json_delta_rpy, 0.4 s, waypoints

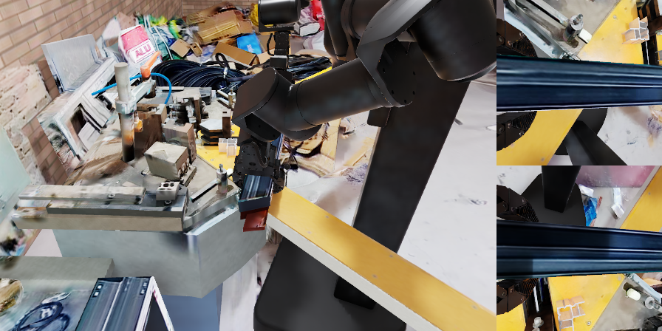R 194 -6 98, -8 36 -93, 98 19 -1, 71. L 134 337 97, 6 -40 -92, -98 -18 1, 68. Camera -61 952 643, 28 -75 -60, -94 -35 1

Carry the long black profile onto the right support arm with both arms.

{"right": {"position": {"x": 70.3, "y": -138.8, "z": 0.1}, "rotation": {"roll": -0.6, "pitch": -0.3, "yaw": 0.0}, "grip": 0.47}, "left": {"position": {"x": 65.0, "y": -140.8, "z": 2.6}, "rotation": {"roll": -0.2, "pitch": -0.8, "yaw": 0.0}, "grip": 0.48}}
